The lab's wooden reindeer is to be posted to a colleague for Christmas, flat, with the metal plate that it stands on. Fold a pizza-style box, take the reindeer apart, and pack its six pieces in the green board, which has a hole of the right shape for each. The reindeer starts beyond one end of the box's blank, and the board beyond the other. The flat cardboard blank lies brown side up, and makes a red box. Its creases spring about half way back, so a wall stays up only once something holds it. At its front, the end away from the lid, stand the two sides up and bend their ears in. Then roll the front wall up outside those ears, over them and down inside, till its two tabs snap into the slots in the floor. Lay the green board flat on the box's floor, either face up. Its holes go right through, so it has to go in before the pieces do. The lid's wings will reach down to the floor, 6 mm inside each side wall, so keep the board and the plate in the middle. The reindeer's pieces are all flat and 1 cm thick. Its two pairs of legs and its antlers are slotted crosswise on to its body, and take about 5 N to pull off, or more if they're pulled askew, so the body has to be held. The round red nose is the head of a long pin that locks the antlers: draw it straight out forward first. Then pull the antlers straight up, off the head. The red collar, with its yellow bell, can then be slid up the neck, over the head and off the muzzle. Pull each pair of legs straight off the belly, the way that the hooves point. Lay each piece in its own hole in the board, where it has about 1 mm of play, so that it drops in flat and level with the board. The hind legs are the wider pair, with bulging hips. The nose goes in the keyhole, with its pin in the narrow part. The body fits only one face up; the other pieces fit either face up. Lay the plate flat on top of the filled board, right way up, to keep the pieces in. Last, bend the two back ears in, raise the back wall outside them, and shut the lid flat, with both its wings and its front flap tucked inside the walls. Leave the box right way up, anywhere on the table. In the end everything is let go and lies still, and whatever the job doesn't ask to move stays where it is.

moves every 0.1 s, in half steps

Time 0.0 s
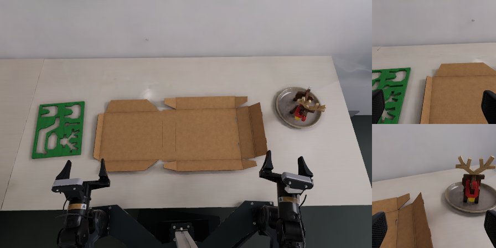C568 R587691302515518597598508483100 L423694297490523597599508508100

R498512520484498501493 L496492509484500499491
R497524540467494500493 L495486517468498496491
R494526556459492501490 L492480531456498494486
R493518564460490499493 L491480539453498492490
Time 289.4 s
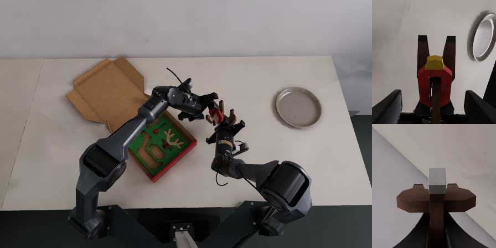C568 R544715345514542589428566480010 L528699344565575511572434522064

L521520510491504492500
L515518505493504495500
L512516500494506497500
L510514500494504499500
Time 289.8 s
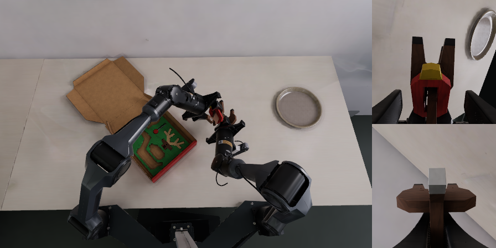C568 R544715345514542589428566480010 L532701345567573508570433523064

L510514500496504499490
L509514497498504500490
L507512497498502500495
L505508497
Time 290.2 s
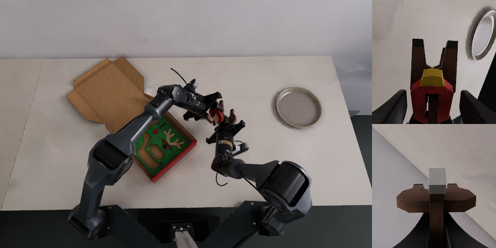C568 R544715345514542589428566480010 L533703346568573506570433524054

L502504498
hold
hold
L502502500500502500460
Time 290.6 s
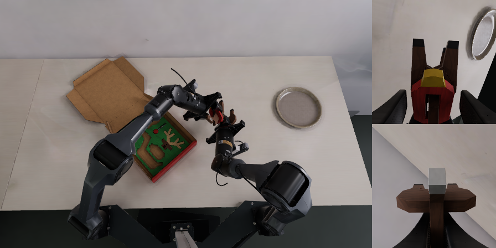C568 R544715345514542589428566480010 L533703346568573506570433524047

L502502500500502500460
L500502500500502500460
L500502498500502500461
L500502500500502500461
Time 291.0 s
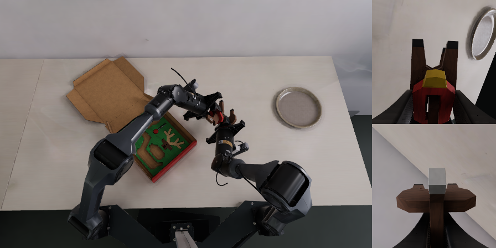C568 R545715345515542589428566480010 L533703346568573506570433524040

hold
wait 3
L498498487502502502490
L498492477501504504490
L497488469503504505490
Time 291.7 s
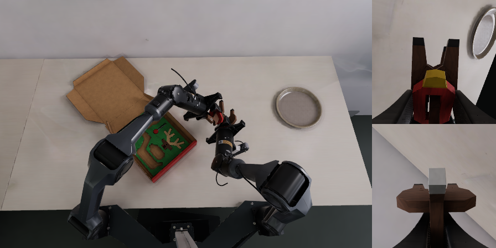C568 R545715345515542589428566480010 L533703345567574506571433523040

L496482463503504505490
L495478459
L492478464
L490478464
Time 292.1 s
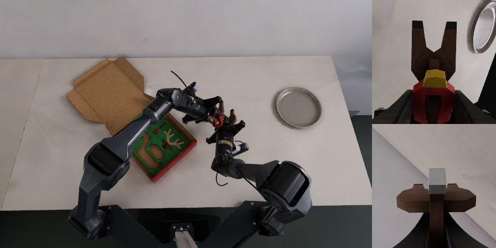C568 R545715345515543589428566480010 L532700340567574506572434521040

L488478463
L490482476
L496488479
L499494482
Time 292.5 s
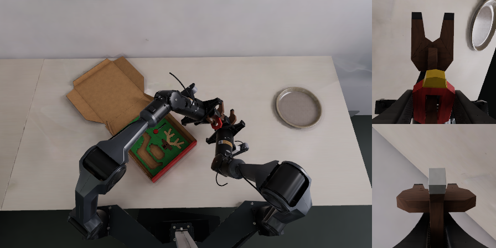C568 R545715345515542589428566480010 L531698338567574507572434521040

L496496487
L496496487
L498496489
L498496489
L498496489
L498496489
L498496489
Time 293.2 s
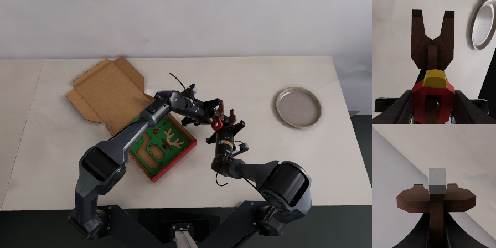C568 R544715345515542589428566480010 L531698337567574506572434521040

L497498491
L497498495
L499500496
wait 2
L491490494
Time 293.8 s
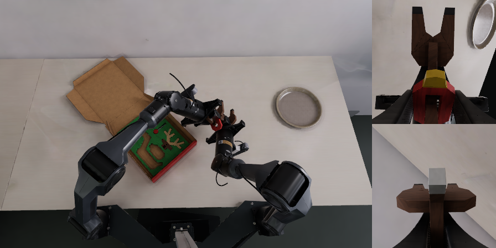C568 R544715345515542589428566480010 L531697337566575506572434521040

L484480489
L474474495
L470472507
L470470507
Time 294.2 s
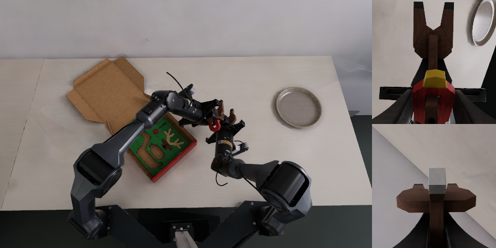C568 R544715345514542590428566480010 L528694335566575505573434521040

L469464505
L470462499
L469464492
L472464487
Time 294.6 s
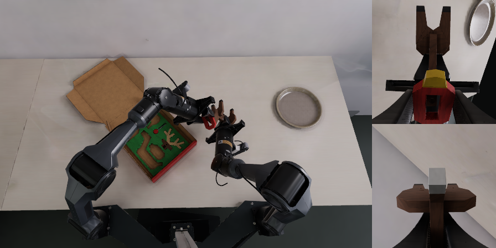C568 R544715345514542590427566481010 L524689334566575505573434520040

L472464487
L479478494
L485490505
L488500508
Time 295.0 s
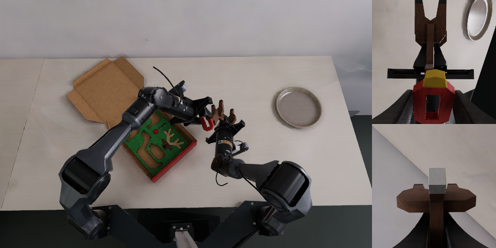C568 R544715345514542590428566481010 L522685332567574505572434519040

L490502508
L492502509
L492502509
L492502511
L492502511
L492502509
L492502509
L492500511
L492500511
L492500511
L469520503494492509490
L446538494487486516490
L437548491482484519490
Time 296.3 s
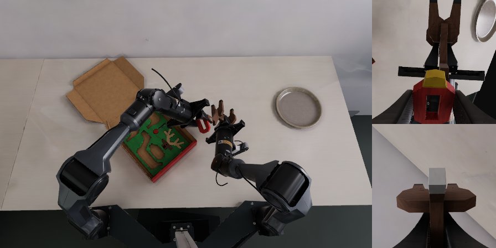C568 R544715345514542590428566480010 L518689330563578503575439525040

L431552490480482521490
L429554487480482523490
L431550488480482523490
R473492505497488504491 L429550487480482523490
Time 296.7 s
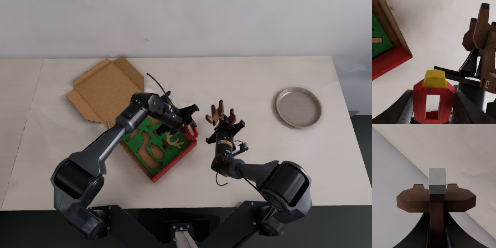C568 R544715345514543589428566480010 L508697327552585499579452538040

R443484512497476508491 L427552487480482523490
R428476516496470509491 L431550488482482521490
R413460519502466511491 L429550485480482523490
R410452516502464511491 L428552485480482523490
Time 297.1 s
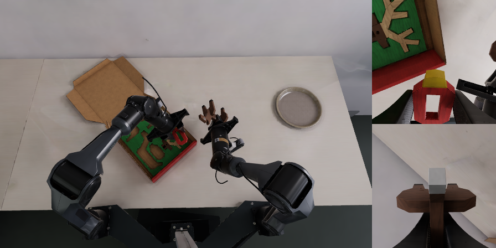C568 R535714346500547588429563467010 L497705324542591494580466549040

R416452515502466511491 L430550483480482523490
R417448510503464509491 L430552483480482523490
R417442508505462507491 L428554483479482525490
R422442504505464505491 L430550483480484523490
